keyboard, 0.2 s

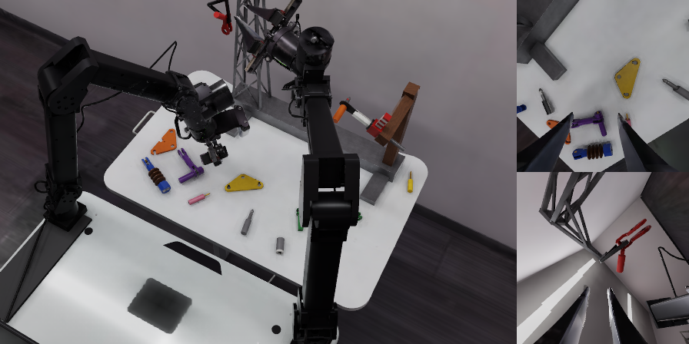R -26 766 912, -73 -17 66, -55 71 -43, 26. L -99 1136 863, 22 96 17, 30 9 -95, 64. Camera 1233, 0 82 57, 100 0 0

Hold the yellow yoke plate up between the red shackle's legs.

L> d22 f12 s7 k3 e3 j4 x1
